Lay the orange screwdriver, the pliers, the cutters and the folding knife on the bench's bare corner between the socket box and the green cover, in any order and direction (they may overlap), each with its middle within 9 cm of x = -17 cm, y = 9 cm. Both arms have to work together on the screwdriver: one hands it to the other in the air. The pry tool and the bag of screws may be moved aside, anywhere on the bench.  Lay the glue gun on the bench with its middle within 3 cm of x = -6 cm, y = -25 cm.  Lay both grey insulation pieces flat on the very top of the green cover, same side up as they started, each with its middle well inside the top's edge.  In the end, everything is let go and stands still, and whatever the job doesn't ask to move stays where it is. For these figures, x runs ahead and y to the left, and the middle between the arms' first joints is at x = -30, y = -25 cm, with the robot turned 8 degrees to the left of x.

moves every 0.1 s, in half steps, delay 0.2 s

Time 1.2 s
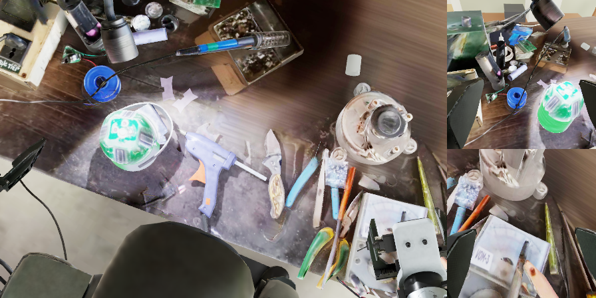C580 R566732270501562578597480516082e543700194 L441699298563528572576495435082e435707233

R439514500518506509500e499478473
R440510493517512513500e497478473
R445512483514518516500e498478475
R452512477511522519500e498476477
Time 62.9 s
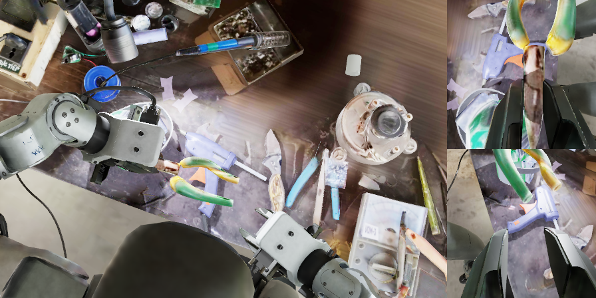C580 R512721268437557553566503575029e569675211 L481723287560577478474493404014e418675269

R513502506501512497500 L479480520499494498490
R511500507501512497500 L478480521499494498490e493496487
R513502506499512498500 L478480521501494497490e493500486
R512502504499510496500 L479482520502494499490
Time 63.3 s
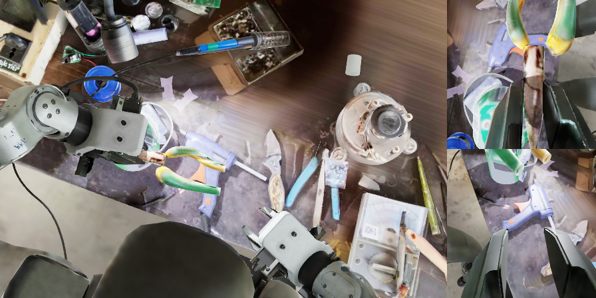C580 R513721268440557556570503571029e569675211 L476720289560577479478492403014e417672267

R512504504499510496500 L476486521504492499490
R510506505499510496500 L473488520502490499490
R508506506499510496500e503496508 L471490519502490499490
R508506506499510496500e503498508 L472488523504490499490
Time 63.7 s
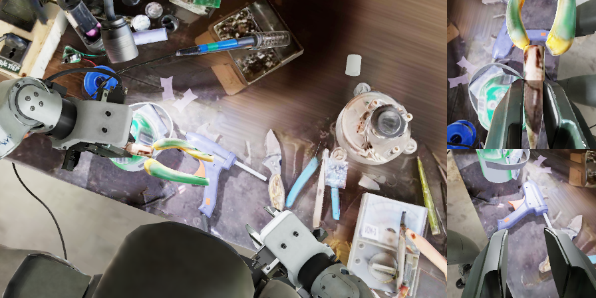C580 R515722269445559559574502567029e569675210 L472719291561577481482491402014e416672264

R507508502497510497500 L469490520504490499490
R507508502497512499500 L469490520502490499490
R505508502497512499500 L469490520503490501490
R505506502497510499500 L474492518502490499490
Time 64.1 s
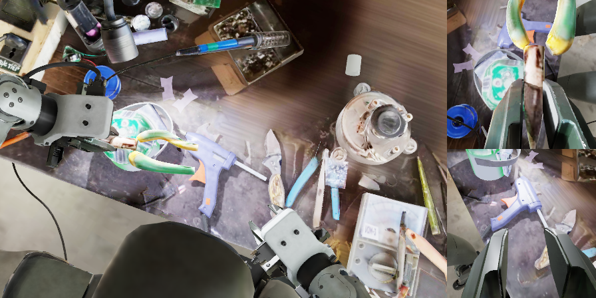C580 R516723269449560562578502563029e569675211 L466718293562577485487491401014e414672261

R505506502497510497500 L471496514502488499490
R505508502497510497500 L469498513502486499490
R506510504497512497500 L466500512503486501490
R506510504497512497500 L466500512504486501490
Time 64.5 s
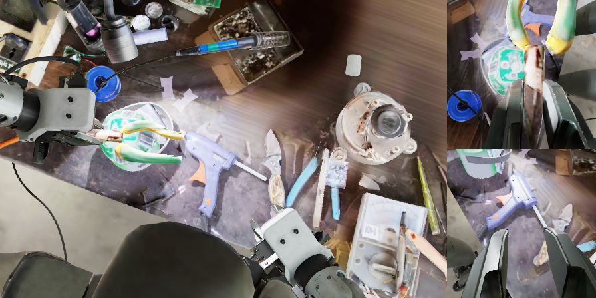C580 R516725270454562564582502558029e568677211 L462718295563577489493491401014e414673258

R508510504497512497500 L466500512504486499490
R508510504497512497500 L464500513502484499490
R506506504497510499500 L472500512502488499490
R505508502497510497500 L474504509502486499490
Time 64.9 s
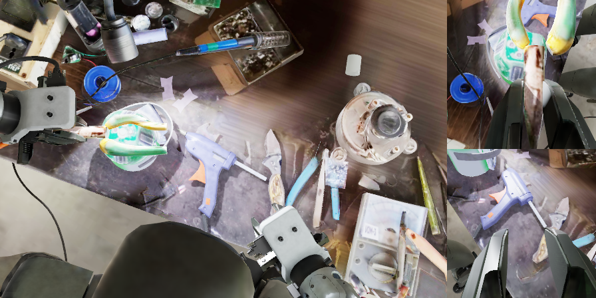C580 R517726271459563566585501552029e568679212 L456718297564577495502492400014e413675255

R508510504497512497500 L471506508502486499490
R508512504497512497500 L465508508502482499490
R508512506497514497500e500506511 L465506508503482501490
R510514505495514498500e500508511 L465506508503482501490
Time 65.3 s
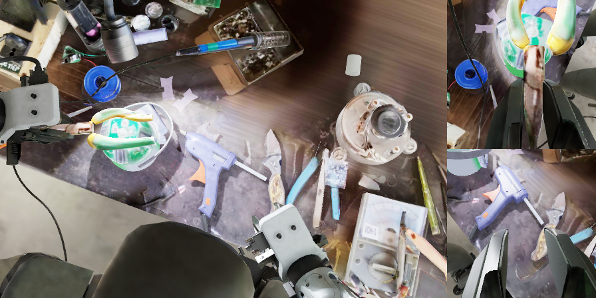C580 R518727271463564567588502547029e567681212 L452719298564577500509493401014e413676253

R508512504495512498500 L471504508503486501490
R507512502496514499500 L471506508502486499490
R509512501497514497500 L468510505502484499490
R510512503497516497500 L463512504502482499490
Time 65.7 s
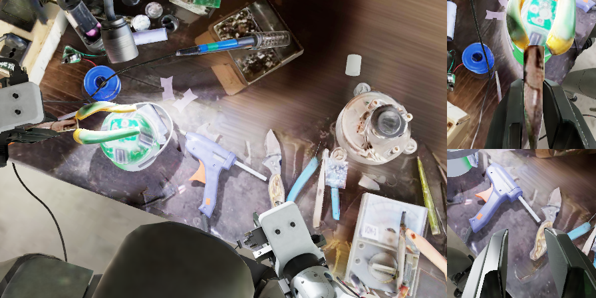C580 R518729272469566568592502540029e566683214 L446721299564577507518494402014e412677249

R511514502497516497500 L464512506503480501490
R511516502495516498500 L464510506503480501490
R510512503497512497500 L472508506501486502490
R509512501497510497500 L472510504503486501490
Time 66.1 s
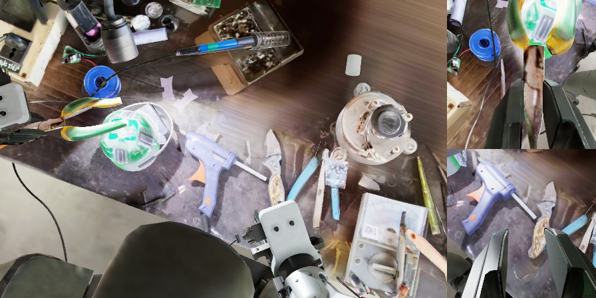C580 R519731272475567570595502533029e565685214 L442723300563576513527494404014e412679247

R509512501497512497500 L470514504503484501490
R509514501497514499500 L467516503503482501490
R509514501497514499500 L467518503501482502490
R510514503497514499500 L468520501501482502490
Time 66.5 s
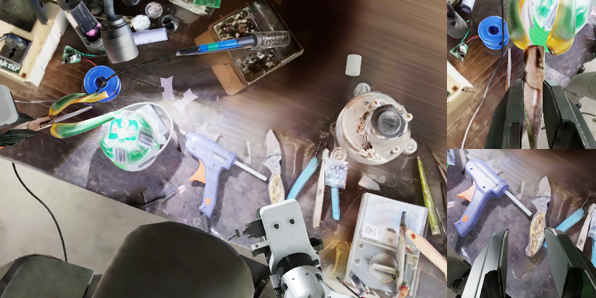C580 R520733273481569570597501525029e564688214 L437725300561576520536496407014e413680245

R508510504499514498500 L470518500501484502490
R507510502497512499500 L478522497501488502490
R509510501499512498500e498506505 L483528495501492502490
R509512501499512498500 L487534492501492502490
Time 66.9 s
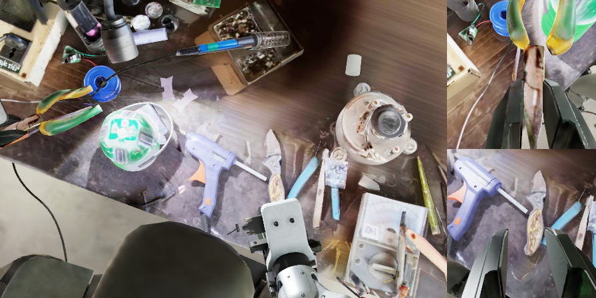C580 R521735273486569571598501519029e563690214 L433728301559577525543497410014e413682244

R507512502500512500500 L488534491499492504490
R507512502500512500500 L488534489499492504490
R507512502499512498500 L488532491499492504490
R508510504501512497500 L488532491501492502490
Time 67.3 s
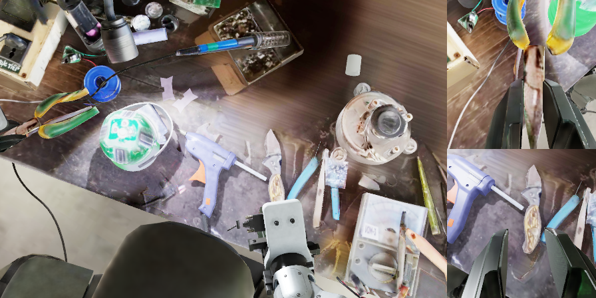C580 R522737273491570571599502511029e562692214 L431734300557577529547498412014e414684242

R508506504501508497500 L491524493
R508510504501506497500 L494522494
R506512504 L496522495
R506516504501506497500 L497524492
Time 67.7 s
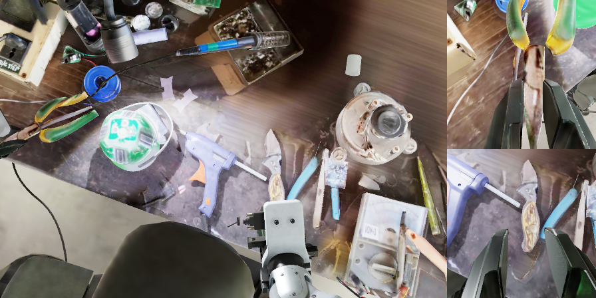C580 R522739273495571571600502506029e560694214 L430738299555577531550499413014e415687242

R505516502501506497500 L497524492
R505514502 L497522492
R506512504 L495518493499498503490
R506510504504504499500 L495518493
